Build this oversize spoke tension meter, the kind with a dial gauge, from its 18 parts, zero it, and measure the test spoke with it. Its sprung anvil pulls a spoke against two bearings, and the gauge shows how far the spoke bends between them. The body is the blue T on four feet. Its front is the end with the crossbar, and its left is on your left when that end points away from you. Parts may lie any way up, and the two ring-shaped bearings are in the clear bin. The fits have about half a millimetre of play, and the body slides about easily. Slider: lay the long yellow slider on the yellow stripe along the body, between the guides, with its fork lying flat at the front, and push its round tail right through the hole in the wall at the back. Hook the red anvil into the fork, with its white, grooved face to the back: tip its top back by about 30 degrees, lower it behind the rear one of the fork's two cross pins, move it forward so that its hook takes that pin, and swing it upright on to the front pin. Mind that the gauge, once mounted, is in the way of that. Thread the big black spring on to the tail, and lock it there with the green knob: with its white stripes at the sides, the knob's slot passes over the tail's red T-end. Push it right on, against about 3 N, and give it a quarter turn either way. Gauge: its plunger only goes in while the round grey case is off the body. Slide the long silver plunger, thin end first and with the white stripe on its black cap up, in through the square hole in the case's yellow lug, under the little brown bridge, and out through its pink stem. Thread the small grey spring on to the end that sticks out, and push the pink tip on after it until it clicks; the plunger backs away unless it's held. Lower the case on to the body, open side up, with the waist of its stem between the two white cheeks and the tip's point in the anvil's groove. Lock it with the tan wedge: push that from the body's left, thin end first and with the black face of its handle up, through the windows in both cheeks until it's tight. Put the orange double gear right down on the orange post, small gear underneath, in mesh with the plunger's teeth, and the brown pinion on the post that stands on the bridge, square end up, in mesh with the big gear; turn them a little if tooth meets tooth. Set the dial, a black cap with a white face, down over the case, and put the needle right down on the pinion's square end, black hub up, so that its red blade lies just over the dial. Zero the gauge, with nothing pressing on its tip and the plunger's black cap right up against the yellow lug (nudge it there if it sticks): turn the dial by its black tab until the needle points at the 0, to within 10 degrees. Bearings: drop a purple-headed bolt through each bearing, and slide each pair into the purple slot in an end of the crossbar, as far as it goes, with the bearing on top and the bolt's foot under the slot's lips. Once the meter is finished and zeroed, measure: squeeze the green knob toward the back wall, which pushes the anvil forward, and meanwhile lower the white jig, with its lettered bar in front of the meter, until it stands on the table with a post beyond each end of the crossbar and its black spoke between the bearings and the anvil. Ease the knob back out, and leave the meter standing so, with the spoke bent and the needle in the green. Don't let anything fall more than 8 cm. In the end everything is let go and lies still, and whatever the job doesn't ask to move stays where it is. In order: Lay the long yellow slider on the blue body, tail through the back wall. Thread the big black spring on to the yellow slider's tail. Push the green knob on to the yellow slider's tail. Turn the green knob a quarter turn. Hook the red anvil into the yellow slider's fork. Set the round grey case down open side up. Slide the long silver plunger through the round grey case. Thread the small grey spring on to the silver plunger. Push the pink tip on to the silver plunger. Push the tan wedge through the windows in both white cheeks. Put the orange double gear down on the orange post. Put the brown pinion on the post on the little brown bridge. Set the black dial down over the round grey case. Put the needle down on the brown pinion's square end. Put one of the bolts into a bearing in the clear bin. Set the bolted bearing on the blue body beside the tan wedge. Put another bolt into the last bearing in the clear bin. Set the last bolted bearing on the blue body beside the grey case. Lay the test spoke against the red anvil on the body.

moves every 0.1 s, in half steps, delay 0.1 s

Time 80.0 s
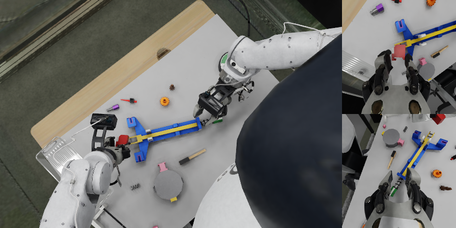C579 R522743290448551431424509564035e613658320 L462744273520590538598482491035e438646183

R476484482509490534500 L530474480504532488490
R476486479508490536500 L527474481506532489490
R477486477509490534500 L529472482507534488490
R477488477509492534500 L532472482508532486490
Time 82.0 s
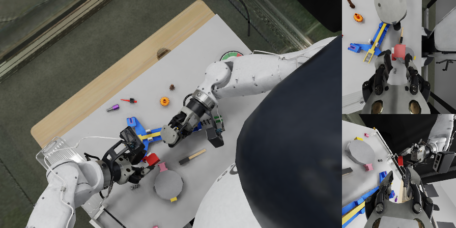C579 R496729271438505422462411525032e593671312 L484729259568570523559466427035e434640181

R486498489505496509500
R487498490505494509500
R486498492504494511500
R486498492504496511500
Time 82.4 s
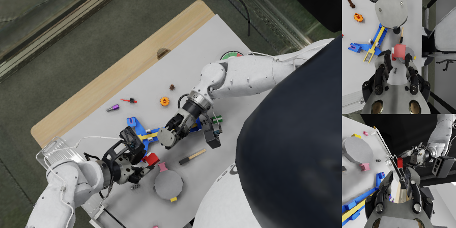C579 R494728269440504420468408520032e590671311 L484729259568570523559466427035e434639181

R490498493502496507500 Le494488508
R495498496 Le494488508
hold
hold
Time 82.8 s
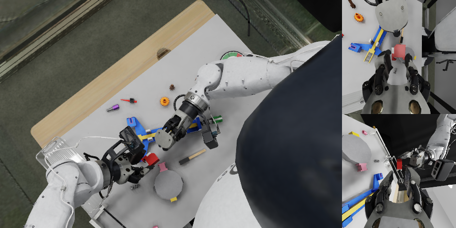C579 R492728268442502419471406518032e587672310 L484729259568570523559466427035e433638182

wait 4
R491500488
R484500478502502501500
R484500475
R491500476
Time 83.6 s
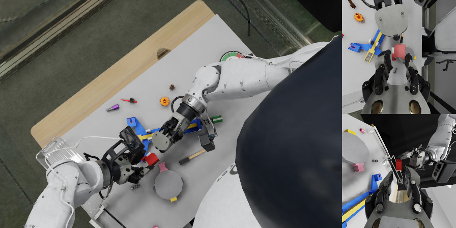C579 R490728265441503419472406518032e586672309 L484729260568570523559466427035e433638182

R492502481
R493502482
R494504485
R495504484
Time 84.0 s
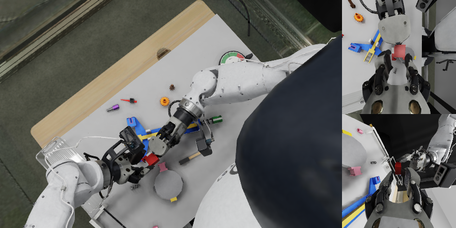C579 R488728263441502419472406518032e584673309 L484729260568570523559466427035e433638182

R494504485
R497504488
R500504493
R502504497
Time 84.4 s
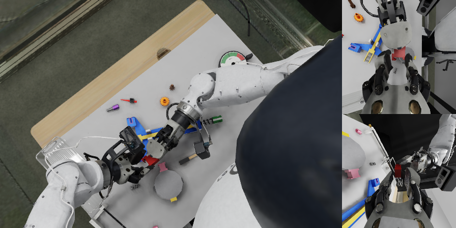C579 R486728261441502419472406518032e583673308 L484729260568570523559466427035e433638182

R502504497
R502504497
R502502497
R502502497
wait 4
R500502500500500500468
R500502500500500500468
R500500500500500500482
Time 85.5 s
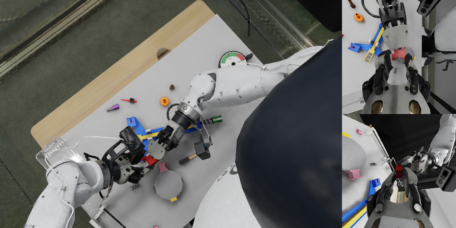C579 R487728261441503419472406518016e584673308 L484729260568570523559466427035e433638182

R500498500500500500485
R500498500500500500485
R498500499500500500485
hold
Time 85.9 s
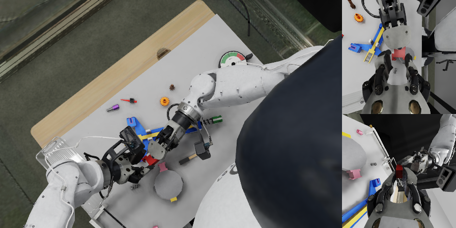C579 R487728260441503419471406518016e584673308 L484729260568570523559466427035e433638182

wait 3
L500500500500500500514
L500500500500500500512
L500500500500500500509
hold
hold
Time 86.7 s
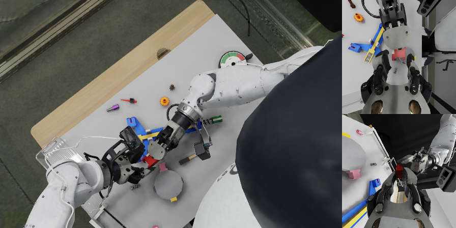C579 R487728260441503419471406518016e583673308 L484729260568570523559466427045e433637182

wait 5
L480478493
L460458487
L463468492
R507500510500502497490 L459490488506496505500
R514500521 L444500477511492506500
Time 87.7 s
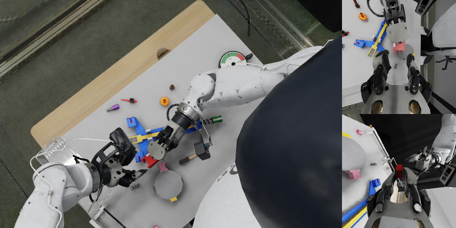C579 R487728261441503419471406518016e584673308 L477724258567570524560468427045e432634178

R511500519500502497490 L451504478508492503500
R500502513499504489490 L454518477508492503500
R493504510496506482490 L448528475514490505500e503490477
R493504510497506480490 L438536470512486507500e504488475
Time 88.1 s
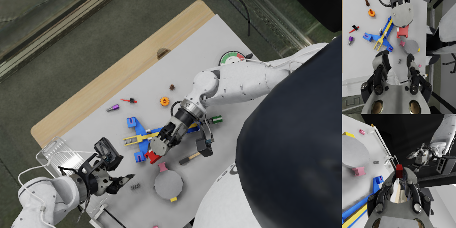C579 R488730264439507421464409520016e586672310 L466726254563569536566478428045e433632172

R495502504500502487490 L458524476506492505500
R494502505498504486490 L457524477509492505500
R491506505497506480490 L448530475514490505500
R491506505497506478490 L436538466512486507500
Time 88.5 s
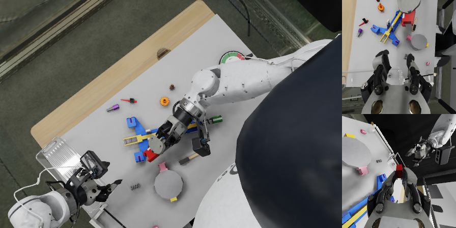C579 R487731265437514423453415523016e588671311 L456731250558568546571487430045e434631169

R494502505498504486490 L459526474508490503500
R494502505497506488490 L459526474506490505500
R492508507497510480490 L448530475512490507500
R490506507496510479490 L438538465512488507500
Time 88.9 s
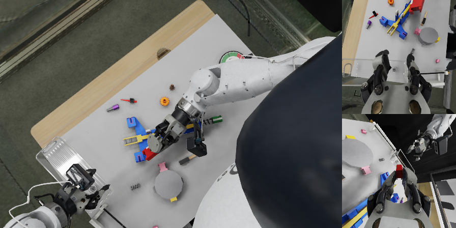C579 R485733266436522426443422527016e589670312 L446736246551565556576496435045e435632167

R494500505497506488490 L461528472508492503500
R490504507498510483490 L487514485
R487510510495516471490 L501504496
R484508508493518470490
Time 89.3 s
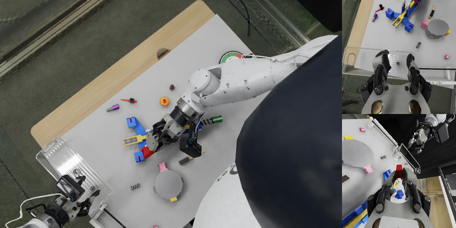C579 R483735268434531431434433534016e590670313 L441739243548564560578499438045e435634167

R484510508493520470490
R484512508493520470490
R487510507492522471490 L501502498
R485510506494524472490
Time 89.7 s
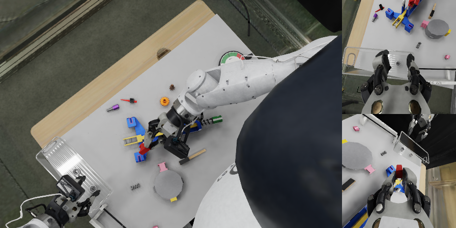C579 R480738270433542439427450546016e591671312 L441739243548564560578499438045e436634167

R485510503492524474490
R482508504491524476490
R484510505491526476490
R484510505491528476490
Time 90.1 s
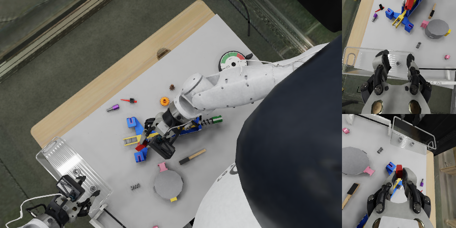C579 R477741273432553450429467562016e591673309 L441739243548564560578499438045e436634167

R485510503491528476490
R483508502491528478490
R482510504493530480490e492522464
R482510504492530481490e492522461
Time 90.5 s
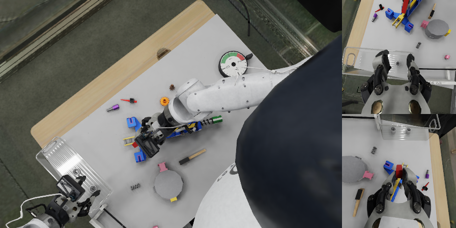C579 R474745276433565464441484579016e590676304 L441739243548564560578499438045e436634167

R483510502491532483490
R485510503491530485490
R487508500493526490490
R489508501495522491490
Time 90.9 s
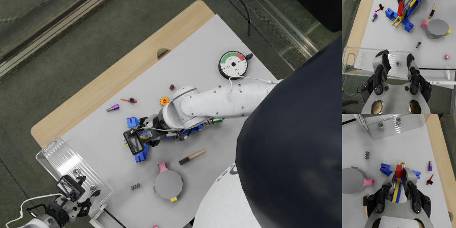C579 R471747277434571475459494591016e588680297 L441739242548564560578499438045e436634167

R492508501495520491490
R490508503496520492490
R490508503496520492490
R493506500496516492490
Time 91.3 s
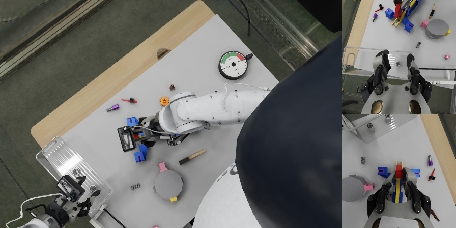C579 R469749279436575483473498596016e586681294 L441739242548564560578499438045e436634167

R497502498497506498490
hold
hold
hold
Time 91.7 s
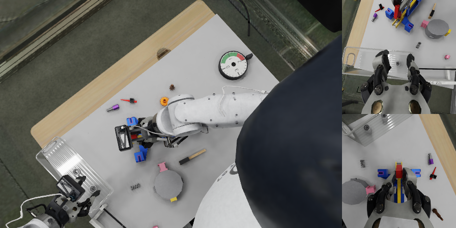C579 R468749278436575484476500597016e585682292 L441739242548564560578499438045e436634167

hold
R501504498501500498490
R501508496
R501506496
hold
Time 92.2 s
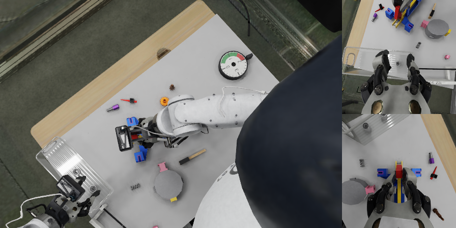C579 R469750278437576484476499597016e585682292 L441739242548564560578499438045e436634167

hold
hold
R494510498
R490520497500500503490
R491520498
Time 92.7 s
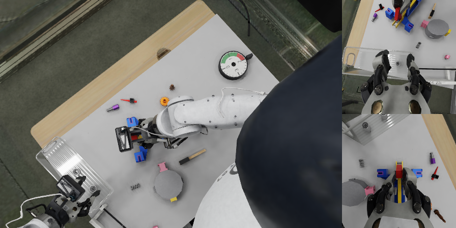C579 R468753278436575485476499597016e584682291 L441739242548564560578499438045e436634167

R493516500
R491512498500500497490
R491510498
R493504500
